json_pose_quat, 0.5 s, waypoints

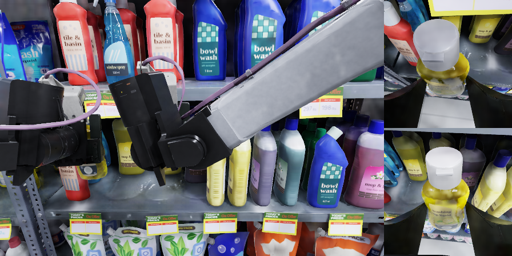R 286 91 -100, 99 10 -11, 10 -99 1, 63. L 282 276 -131, 96 11 -27, 11 -99 0, 64. Camera -143 5 76, 94 5 -33, 4 -100 -2
{"right": {"position": [0.286, 0.091, -0.100], "rotation": [0.032, -0.745, -0.039, -0.665], "gripper": 0.063}, "left": {"position": [0.282, 0.276, -0.131], "rotation": [0.033, -0.794, -0.046, -0.605], "gripper": 0.064}}

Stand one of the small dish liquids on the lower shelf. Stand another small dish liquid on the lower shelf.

{"right": {"position": [0.289, 0.105, -0.176], "rotation": [0.009, -0.751, -0.037, -0.659], "gripper": 0.022}, "left": {"position": [0.294, 0.284, -0.201], "rotation": [0.026, -0.798, -0.026, -0.602], "gripper": 0.023}}
